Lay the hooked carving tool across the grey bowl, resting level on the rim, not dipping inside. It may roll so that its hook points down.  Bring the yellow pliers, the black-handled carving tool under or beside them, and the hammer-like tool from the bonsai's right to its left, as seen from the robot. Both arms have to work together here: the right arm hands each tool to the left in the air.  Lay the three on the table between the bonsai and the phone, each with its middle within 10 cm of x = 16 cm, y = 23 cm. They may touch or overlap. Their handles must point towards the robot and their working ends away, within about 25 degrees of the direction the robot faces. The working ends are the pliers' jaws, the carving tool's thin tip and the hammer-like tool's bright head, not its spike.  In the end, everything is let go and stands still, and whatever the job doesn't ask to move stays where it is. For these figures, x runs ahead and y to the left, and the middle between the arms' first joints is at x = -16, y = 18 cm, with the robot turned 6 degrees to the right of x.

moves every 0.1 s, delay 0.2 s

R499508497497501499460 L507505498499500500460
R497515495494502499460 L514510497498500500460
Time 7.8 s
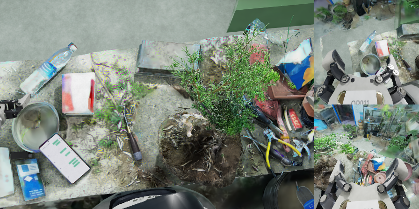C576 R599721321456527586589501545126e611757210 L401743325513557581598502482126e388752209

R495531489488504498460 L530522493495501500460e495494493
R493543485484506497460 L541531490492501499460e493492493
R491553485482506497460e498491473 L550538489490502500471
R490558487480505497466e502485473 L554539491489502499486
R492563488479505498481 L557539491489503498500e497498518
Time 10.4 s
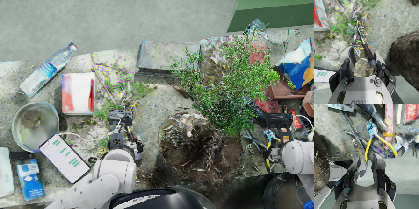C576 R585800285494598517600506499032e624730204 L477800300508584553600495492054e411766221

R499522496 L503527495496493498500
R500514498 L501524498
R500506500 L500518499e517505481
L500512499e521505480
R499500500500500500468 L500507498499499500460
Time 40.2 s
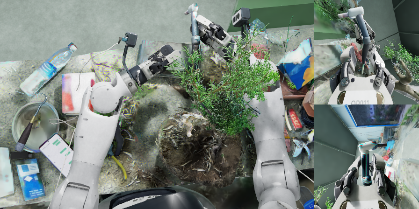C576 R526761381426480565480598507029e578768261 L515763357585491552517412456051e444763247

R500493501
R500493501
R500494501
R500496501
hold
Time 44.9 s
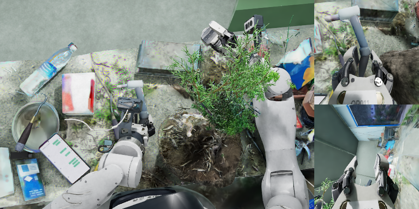C576 R534759374426479564479598508050e584770254 L488793314519567572598488485034e413767224

L498514493499499504490
L500505497e505502492
Le505502493
hold
hold
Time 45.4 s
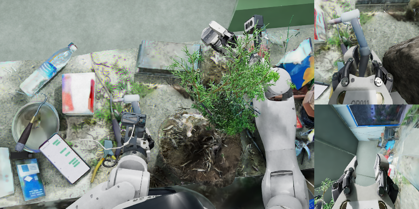C576 R534759374427479564479597508050e584770254 L486800307510569571599499488033e416768218

hold
L500508500500500502490
L501515500499501504490
L501521498498501504490e515505487
L501521500499501504490e518506482
L499518498
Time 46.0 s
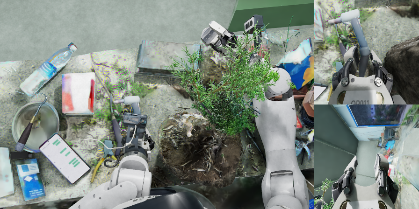C576 R534759374426479564479597508050e584770254 L486805307507570571599504486033e417769217

L499512499
L500505500500500500514
L500504498499500500513
L500502498499500500511
L500502499
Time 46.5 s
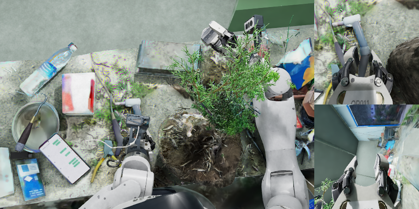C576 R534759374426479564479597508050e584770254 L486810307506571571599505487042e421770213

L500502499
L500502499
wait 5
L500495499
L500490500
L491469504500500499500
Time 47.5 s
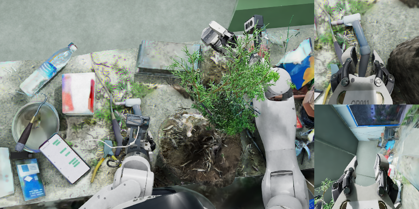C576 R534759374426479564479597508050e584770254 L486810306506572570599505487044e420770214

L482453508500500498500
L463450517501500497500
L448458520500500497500e472490501
L437463523500499498500e470488498
L437466521499498497500
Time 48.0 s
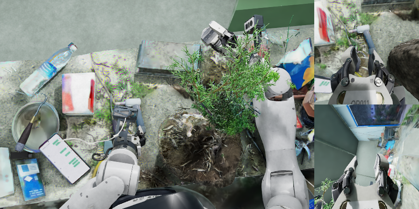C576 R534759374426479564479597508050e584770254 L476794309509574567599501485044e414768216

L437472518501496500500
L439475516504495502500
L457481509502497502500
L472483507e479486504
L488489504e485489505
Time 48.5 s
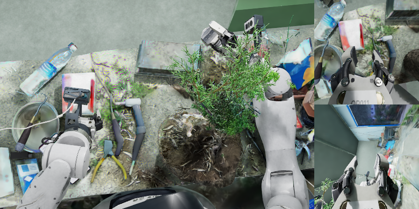C576 R534759374426479564479597508050e584770254 L445780318508574567599499489044e400761215

L494494503
L500498501
L500498501
hold
hold
hold
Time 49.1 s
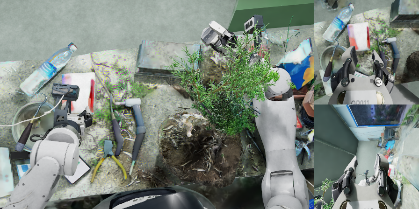C576 R534759374426479564479597508050e584770254 L442778319507574567599500489044e396758216

hold
hold
hold
hold
hold
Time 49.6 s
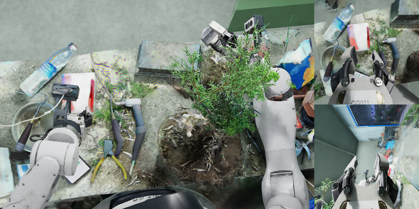C576 R534759374426479564479597508050e584770254 L442777319508574567599500489044e396758216

hold
hold
hold
hold
hold
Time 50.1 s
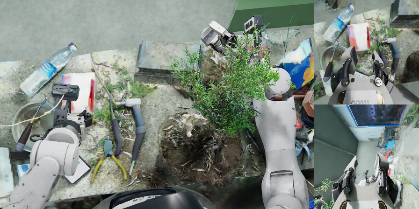C576 R534759374426479564479597508050e584770254 L442777319508574567599500489044e396758216

hold
hold
hold
hold
hold
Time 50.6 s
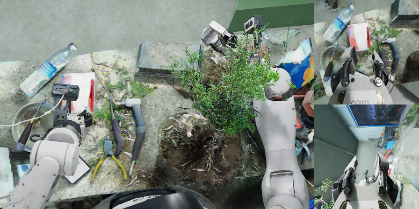C576 R534759374426479564479597508050e584770254 L442777319508574567599500489044e396758216

done
